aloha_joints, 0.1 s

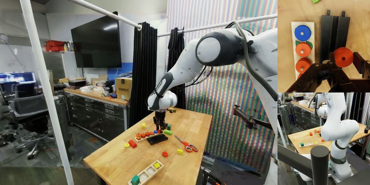R joints 1 26 -17 -120 12 146 -101, 561 -173 88, 2 -3 -100, -97 26 -3, 35. Camera 134 461 563, 69 -68 -23, -70 -71 -1
[0.011, 0.459, -0.305, -2.097, 0.217, 2.541, -1.764, 0.42]

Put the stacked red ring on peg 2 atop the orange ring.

[-0.051, 0.701, -0.262, -1.728, 0.252, 2.378, -1.736, 0.00]
